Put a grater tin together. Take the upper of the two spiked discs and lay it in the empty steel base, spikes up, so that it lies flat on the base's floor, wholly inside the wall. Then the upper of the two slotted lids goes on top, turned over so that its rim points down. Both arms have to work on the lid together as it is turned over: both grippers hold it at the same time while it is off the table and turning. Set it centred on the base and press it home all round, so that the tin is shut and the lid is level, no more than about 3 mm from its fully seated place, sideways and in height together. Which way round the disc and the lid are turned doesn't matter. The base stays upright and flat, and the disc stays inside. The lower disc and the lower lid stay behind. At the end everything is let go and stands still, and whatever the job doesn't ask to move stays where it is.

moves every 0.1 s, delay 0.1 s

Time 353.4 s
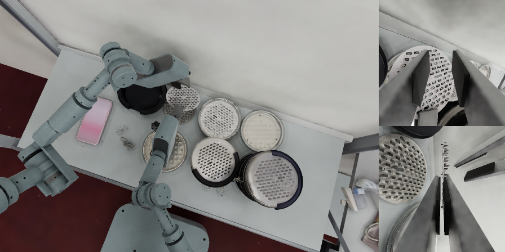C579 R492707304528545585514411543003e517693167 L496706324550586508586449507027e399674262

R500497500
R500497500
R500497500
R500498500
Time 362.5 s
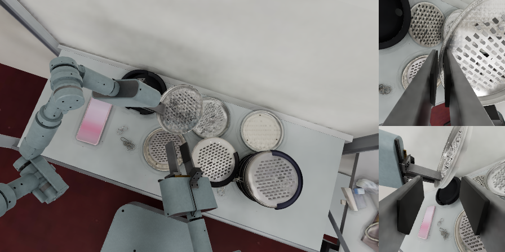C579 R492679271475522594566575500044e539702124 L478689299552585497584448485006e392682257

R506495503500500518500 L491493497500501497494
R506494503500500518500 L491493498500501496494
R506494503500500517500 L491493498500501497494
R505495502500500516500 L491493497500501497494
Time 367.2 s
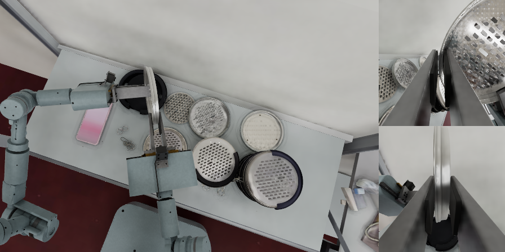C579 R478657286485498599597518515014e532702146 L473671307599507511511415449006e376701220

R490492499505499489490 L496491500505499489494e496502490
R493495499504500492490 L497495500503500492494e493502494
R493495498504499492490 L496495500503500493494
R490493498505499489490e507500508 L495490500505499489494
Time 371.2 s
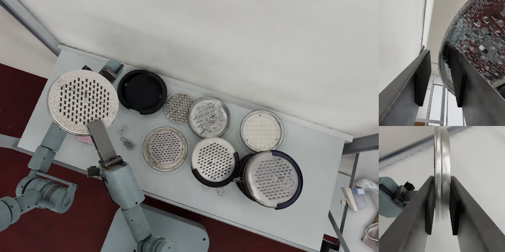C579 R448640278465468588549413488014e533701153 L454640303542412479443492418024e389692241

R505490497 L498505501
R505488494501500499490e503500500 L498501502
R504488493502501497490e501501498 L498498502
R504490495502501497490 L498497501
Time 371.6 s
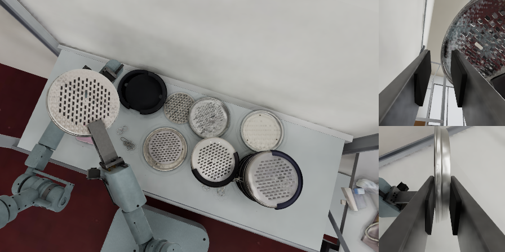C579 R449635276465468588547413487014e535702155 L453641303543412479443492418024e387691242

R503491493502501497490 L496495503
R503490490502502496490e499501496 L494493505
R502490491502502496490e496501494 L494493505
R502490491501501496490 L493492505500500500476
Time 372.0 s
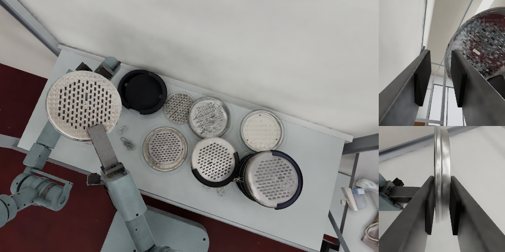C579 R451632273465468588541410483014e537702155 L451638305543412479443491418024e386691242

R502490490502501495490 L492491505500500500476
R502489491503501496490e496501493 L493492505500500500491
R502490491502502496490e492501489 L494492505
R504491491501502496490 L493491505
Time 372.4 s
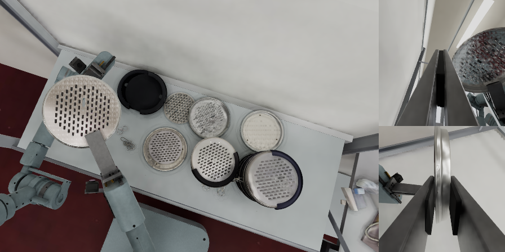C579 R452629269465468588535408480014e537702155 L449635307543412480443491419000e384691243

R502491491502501496490 L493491505
R502490491502502495490e495500494 L493491505
R503490491502502495490e492500491 L493491505
R503491492501501497490 L494493504
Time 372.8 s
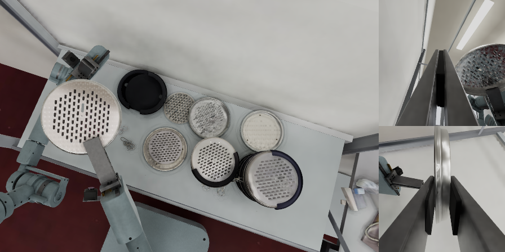C579 R452624265465468588527407477014e537702154 L446631309543412480443491419000e383691244

R501495497 L497497502
R500498499e496500496
Re496500494
hold
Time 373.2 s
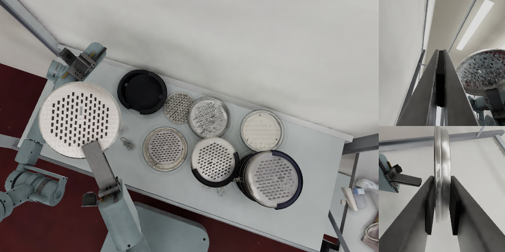C579 R453624264465468588526406477014e536702153 L445630310543412480443491419000e382691245

hold
hold
hold
hold
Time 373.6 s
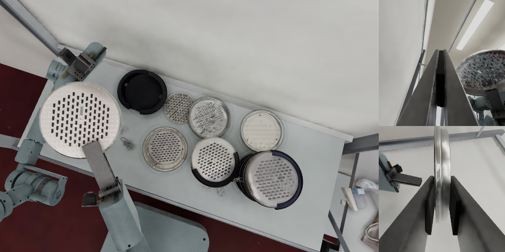C579 R453623264465468588526406477014e535702152 L445630310543412479443491418000e382690245

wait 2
R500508504498501500490e498500498
R499532514492504499490e495500496
R501564523484508497490e492500494
R504589525478512495490e489499492
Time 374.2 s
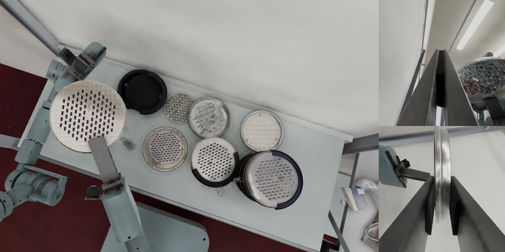C579 R454637270471480593523404487014e533702151 L445630310543412479443491418000e382690245

R510604520476516494490e486499491
R518609509476519493490e485498489
R526604497478521492490e484498489
R530592486482522492490e485497489
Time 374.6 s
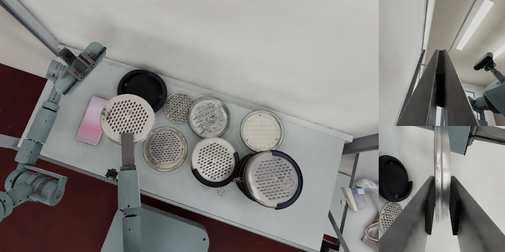C579 R462682275499517599514402517014e528701147 L445630310543412479443491418000e382690245

R531574478486521492490e486497490
R529555475490518493490e488497491
R523537478494514494490e491498493
R513519486497508496490e495499496
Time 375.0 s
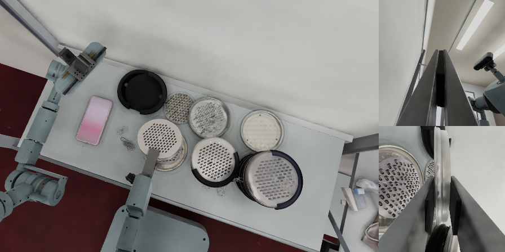C579 R475708266528530591511405529014e523700144 L445630310543412479443491418000e382690245

R504506495e498500498
hold
hold
hold
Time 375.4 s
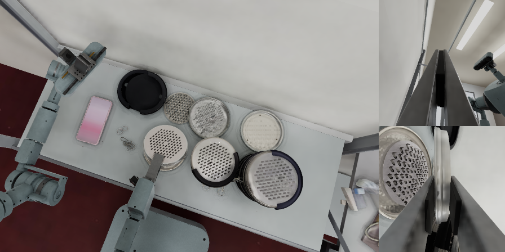C579 R476709265531531590510405529014e522700143 L445630310543412479443491418000e382690245

hold
L503500499e500500500
L509502495501501503500e501500500
L516505490503503506500e501499501
L524508485504505508500e502498503
L531511480506506511500e503498502
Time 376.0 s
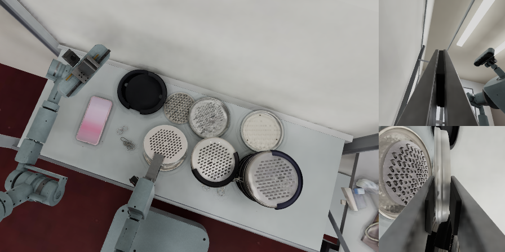C579 R476709265531531590510405529014e522700143 L451632306548416475440489420000e383690245

L536515475507506514500e504498502
L539519472508507515500e504498502
L542524469509508517500e504497504
L543529467510508519500e505497504
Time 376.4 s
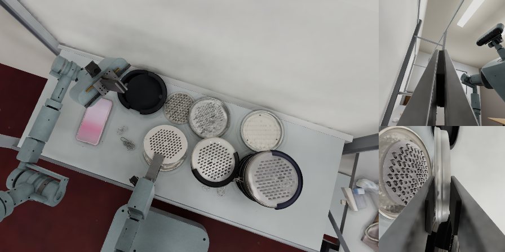C579 R476709265531531590510405529014e522700143 L468641294563433460435484426000e384689247

L541535466511508520500e505497504
L539540466512508522500e506497504
L536544468513507523500e506497504
L532548472514506523500e507496504
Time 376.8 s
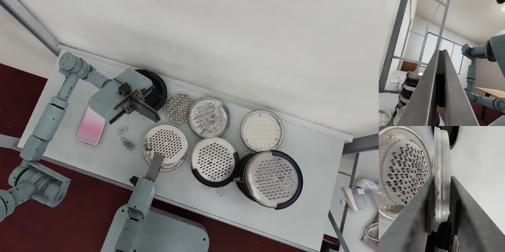C579 R476709265531531590510405529014e522700143 L485658280574464443434475430000e386688248

L527551476515505523500e507496505
L522553481516504523500e507496505
L517553486517503523500e507496505
L512552493517502523500e507496505
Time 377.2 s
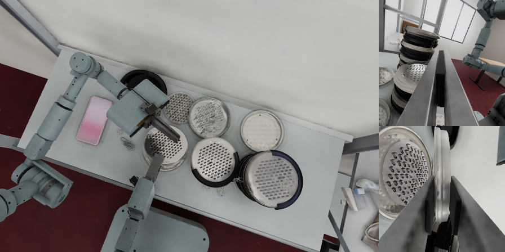C579 R476709265531531590510405529014e522700143 L494681272575506435439469427000e389687250

L508549500517501522500e508496505
L504545507518499520500e508496504
L501540512518498519500e507496503
L499535517518497518500e507496504
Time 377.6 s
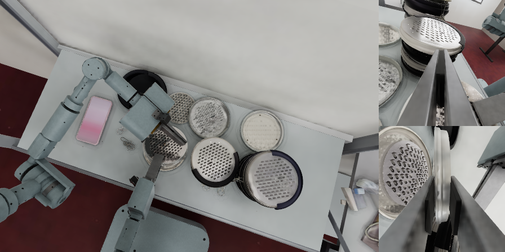C579 R476709265531531590510405529014e522700143 L496701275568545442449471419000e392685252

L498529521518497516500e507495504
L496523524517496514500e506496504
L495517525516496513500e506496503
L495512525515496511500e506496503
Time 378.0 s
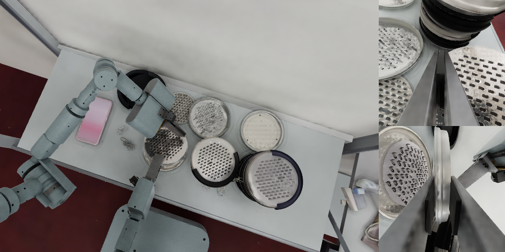C579 R476709265531531590510405529014e522700143 L494712285557572461460483410000e395683253

L496507524513495509500e505497503
L496504522512496508500e504497502
L496502519510497506500e504497502
L497500516508497504500e503498501
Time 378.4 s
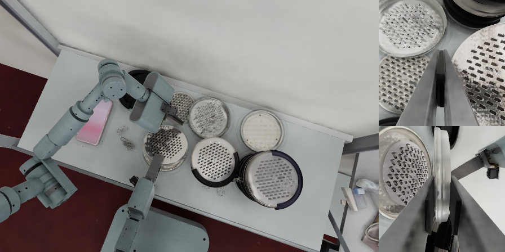C579 R476709265531531590510405529014e522700143 L492714294549584478466495406000e397682254

L498500512506498503500e502499501
L499499506504499502500e502499501
L500499502e501500500
hold
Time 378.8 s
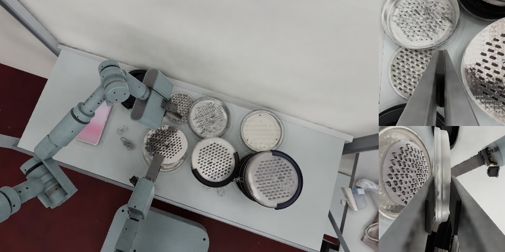C579 R476709265531531590510405529014e522700143 L491714297547587484468500405000e397682254

hold
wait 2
R498502499 L499505496
R497504497 L498510493
R498503498e490497486 L498508495
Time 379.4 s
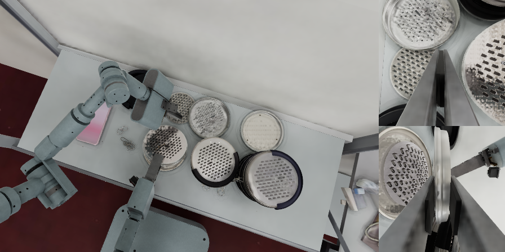C579 R476710264530531590510405529014e521700142 L491715296547587484468500405000e397683253

R499503500e489497483 L498508494
R501506499 L498510493
R500504499 L498507495
R500503500 L498507495e492503500
